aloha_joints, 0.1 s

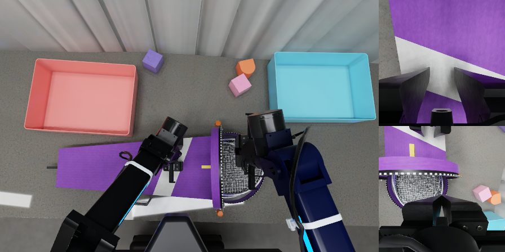R joints 15 99 92 -69 -2 102, 360 -146 279, 19 15 -97, 98 3 19, 0. L joints -29 125 83 -39 12 -120, 351 6 91, 0 -25 -97, -100 0 1, 31. Camera 307 -1 897, 17 -3 -98, 1 -100 3
[-0.514, 2.188, 1.441, -0.685, 0.211, -2.098, 0.37, 0.253, 1.735, 1.609, -1.200, -0.038, 1.782, 0.00]

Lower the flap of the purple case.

[-0.517, 2.214, 1.436, -0.654, 0.204, -2.096, 0.38, 0.417, 1.809, 1.758, -1.252, 0.025, 1.961, 0.00]
